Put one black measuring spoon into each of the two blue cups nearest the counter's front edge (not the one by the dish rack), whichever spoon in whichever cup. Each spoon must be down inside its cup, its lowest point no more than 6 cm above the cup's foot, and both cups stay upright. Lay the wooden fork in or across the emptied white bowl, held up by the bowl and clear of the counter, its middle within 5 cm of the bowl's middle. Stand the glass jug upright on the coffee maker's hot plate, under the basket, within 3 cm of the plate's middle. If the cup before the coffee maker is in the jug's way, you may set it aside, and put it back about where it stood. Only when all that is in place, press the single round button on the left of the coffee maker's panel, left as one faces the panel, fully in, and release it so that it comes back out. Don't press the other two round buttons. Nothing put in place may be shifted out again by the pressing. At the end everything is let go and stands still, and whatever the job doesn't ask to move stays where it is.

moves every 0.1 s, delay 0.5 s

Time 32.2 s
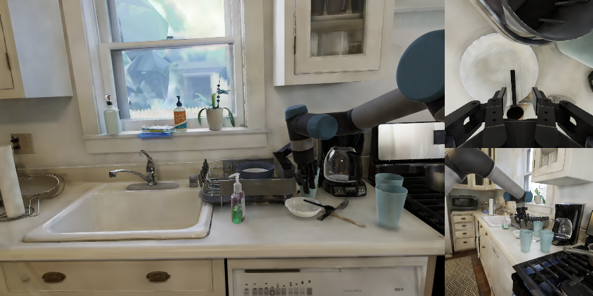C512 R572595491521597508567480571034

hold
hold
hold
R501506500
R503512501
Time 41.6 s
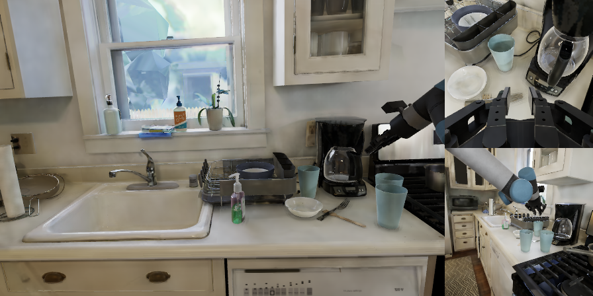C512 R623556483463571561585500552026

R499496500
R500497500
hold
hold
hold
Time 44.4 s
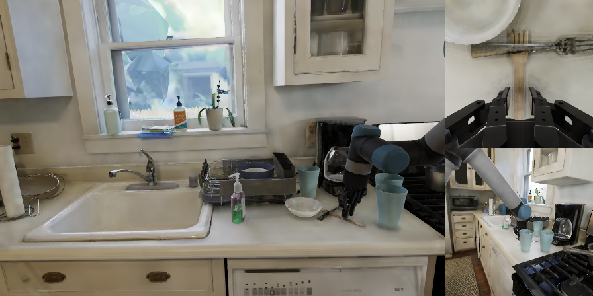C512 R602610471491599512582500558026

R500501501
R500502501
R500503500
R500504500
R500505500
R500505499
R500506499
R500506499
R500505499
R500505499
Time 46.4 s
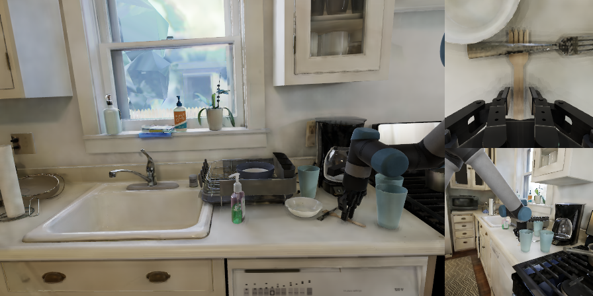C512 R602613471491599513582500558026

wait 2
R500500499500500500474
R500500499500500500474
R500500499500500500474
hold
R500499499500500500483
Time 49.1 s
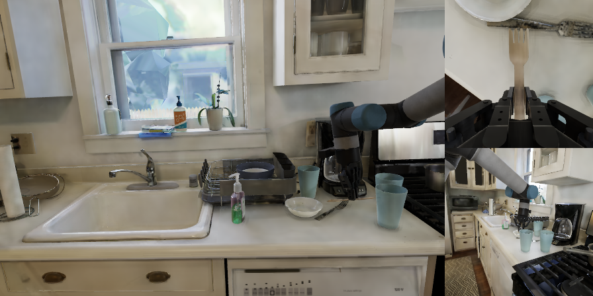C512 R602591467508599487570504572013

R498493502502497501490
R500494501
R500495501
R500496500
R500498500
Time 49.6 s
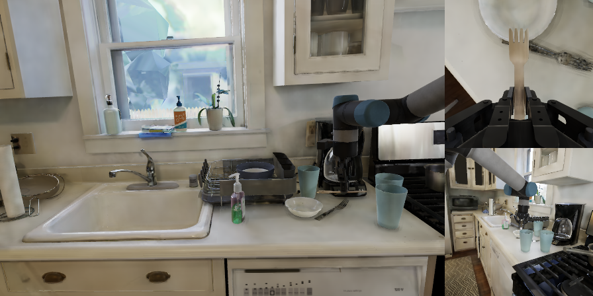C512 R598587471501600495557504582013

hold
hold
hold
hold
R485512512501496503490
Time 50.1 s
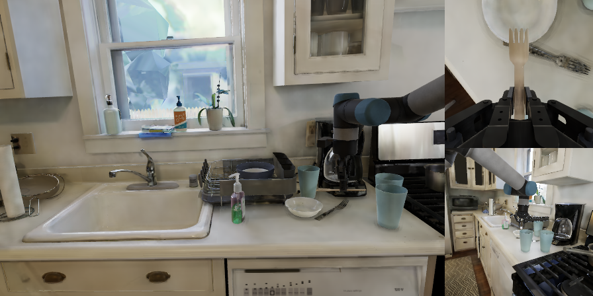C512 R598585471500600496555503583013

R450536537506486509490
R416562558510475515490
R422557553510477514490
R423557548509477513490
R447540531506484509490
R466527519504490506490
R480517510502494503490
R490510505501497502490
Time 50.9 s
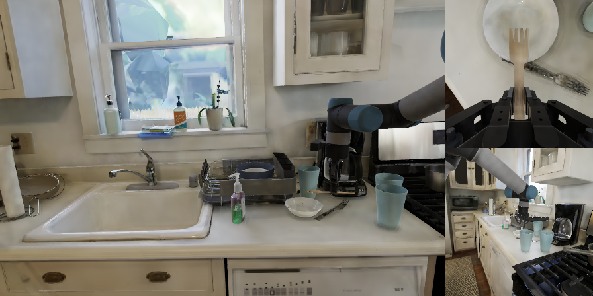C512 R583595482492600502543502590013

R495506502
R497505501
R498504500
R499502500
hold
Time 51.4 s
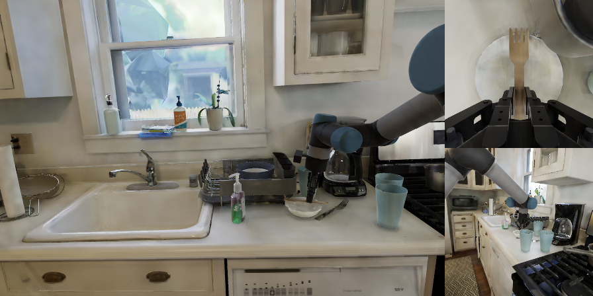C512 R573602488486599505533500594013

hold
hold
hold
R501499500500500499517
R501499500500500499517
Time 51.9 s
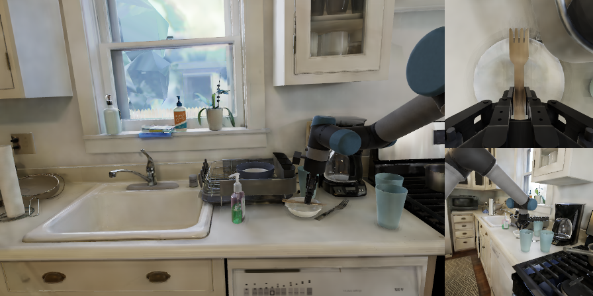C512 R572604488485599505532500595013

R501499500500500500517
R500499500500500500517
R500487500500501500515
R500474500
R500464493502508501470
R500458486503516502470
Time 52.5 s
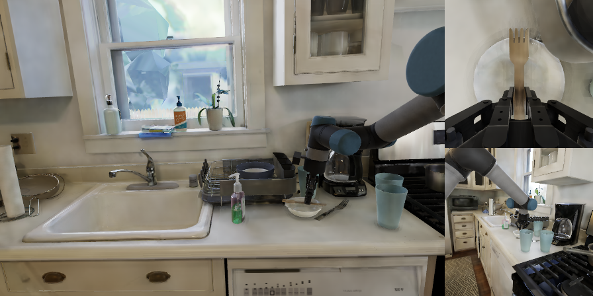C512 R572604488485599505532500595015

R499457477505522502470
R499459469506527503490
R499462464506529503479
R499464461506530503495
R499465459506531503500
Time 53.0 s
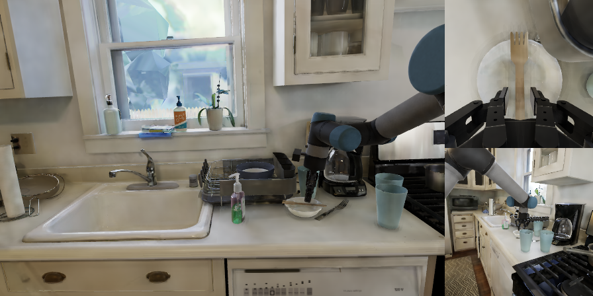C512 R572598487485599506535500594030

R499467458506531504500
R499467457507531504500
R499468456507531504499
R499472461506528503499
R499476465505525503499
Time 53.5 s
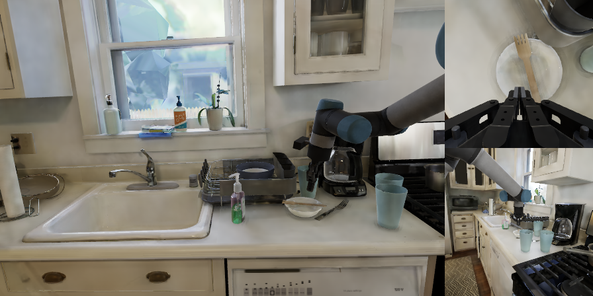C512 R572587478486598515560496580001

R500483475504518502499
R500489484503511501499
R500493491502506501499
R500496495501503500499
R500498497
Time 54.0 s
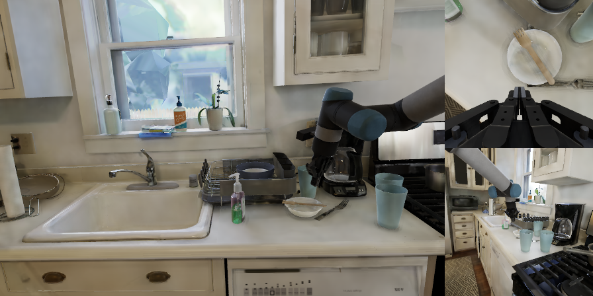C512 R572578465489596526582494557001

R500499498
hold
hold
hold
hold
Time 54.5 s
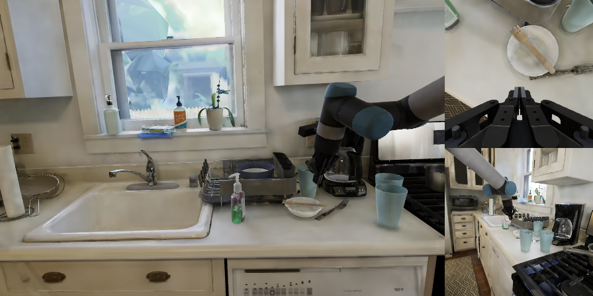C512 R571575462491595529587494548001

hold
R507505515501505501499
R525518551503517502499
R553539598505534503499
R551537592505531503499
R578556621507544504499
R563546592506534503499
R586562607508542504499
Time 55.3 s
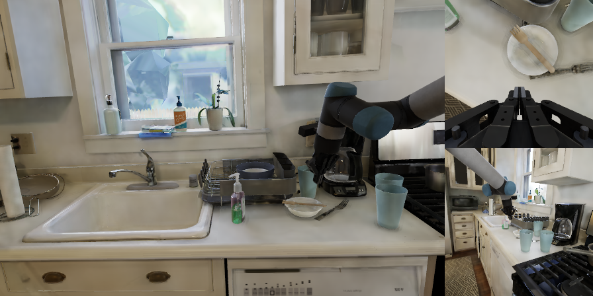C512 R573576465492595530590494544001

R568549580506532503499
R581558584508536504499
R574553570507531504499
R557541552505524503499
R539528533503516502499
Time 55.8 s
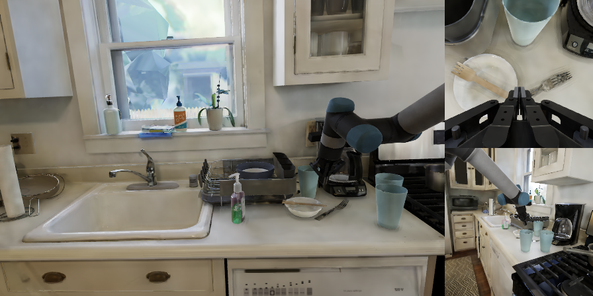C512 R593590496502592538600496506001

R523517518502509501499
R512510510501504500499
R506506505
R504505503
R502504502
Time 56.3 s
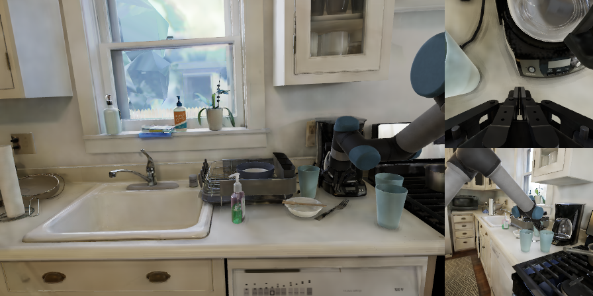C512 R612603514510590542597500477001

R501502501
hold
hold
hold
hold
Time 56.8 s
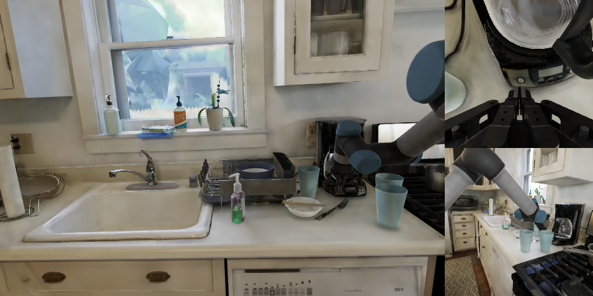C512 R614605516511590543597500475001

R500500500
R500501501
R500502501
R500502502
R501503502
R501503502
R501503503
R501503503
R501503503
R501504503
R501504503
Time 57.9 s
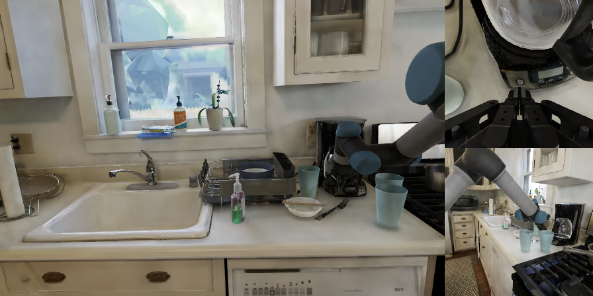C512 R614605517512590542597500475001

R501503503
R500503503
R500503503
R500502503
R500502503
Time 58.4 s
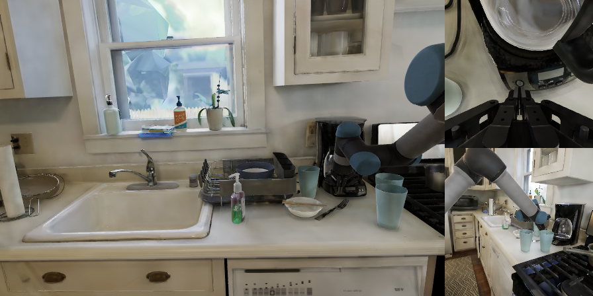C512 R614606517512590542597499475001

R500502502
R501502502
R501502502
R501502502
R500502503
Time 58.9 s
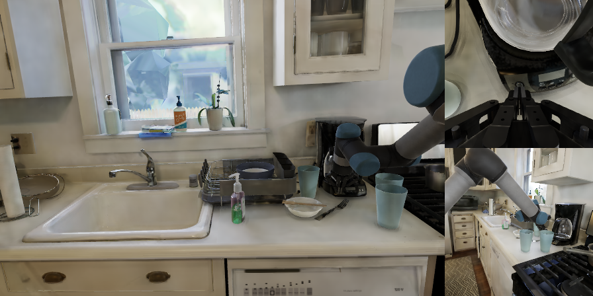C512 R615607518512590542597499475001

R500503503
R500503503
R500500500
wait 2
R500499498
R500498498
R500497497
R500498497
R499495495
R499492492
R497481488
R496471484
R494456477
R493443472
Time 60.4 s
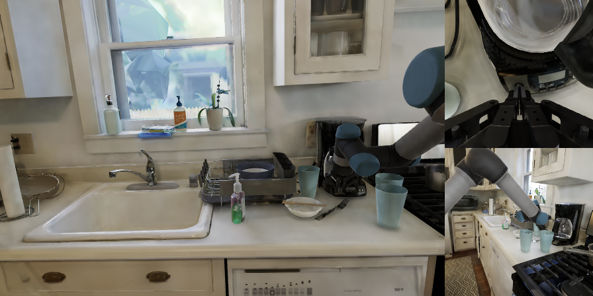C512 R615607518512590542597499475001

R493434466
R494429462
R495427458
R497427456
R498435460500500500540
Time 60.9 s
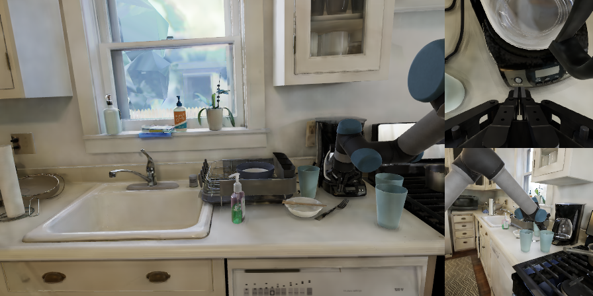C512 R614598513511590542597499475001

R499443464500500500540
R499460474500500500540
R499474482500500500540
R499485489500500500540
R499491494501500500540
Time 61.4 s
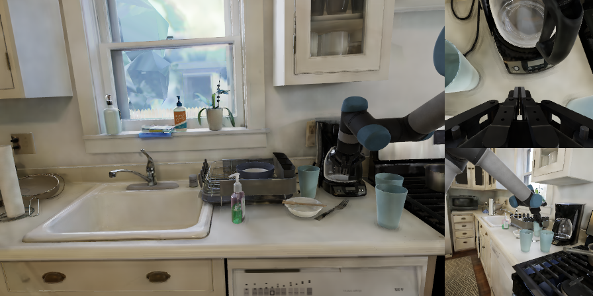C512 R613577502511590542597500475001

R499496497501500500540
R499499499501500500540
R499501501500500500539
R500502502500500500527
R500502502500500500512
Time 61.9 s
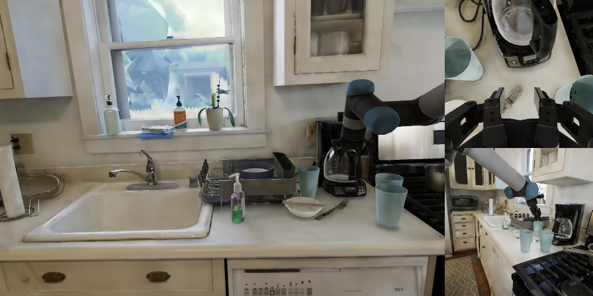C512 R613569497511590542597499475043

R500502502
R500502502
R500502502
hold
hold
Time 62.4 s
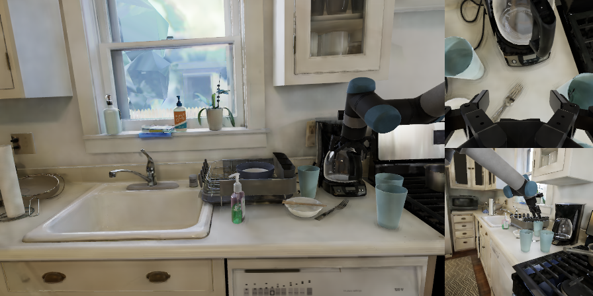C512 R612568496511590543597500475083

hold
hold
hold
hold
hold
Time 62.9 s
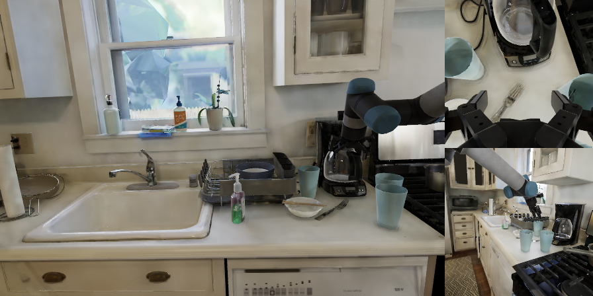C512 R612569497511590543597500475085

hold
hold
hold
hold
hold
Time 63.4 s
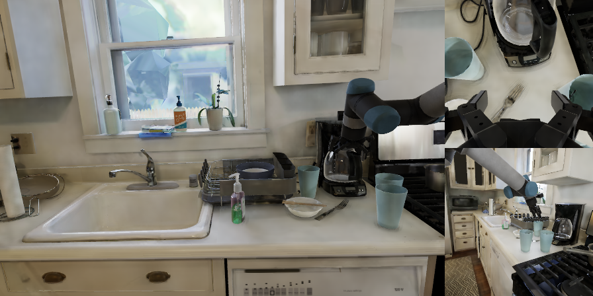C512 R612569497511590543597500475085

hold
hold
hold
hold
hold
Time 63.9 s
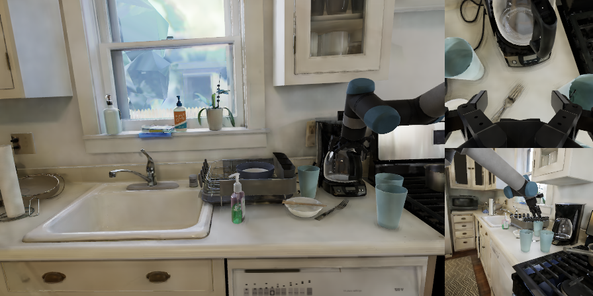C512 R612569497511590543597500475085

done
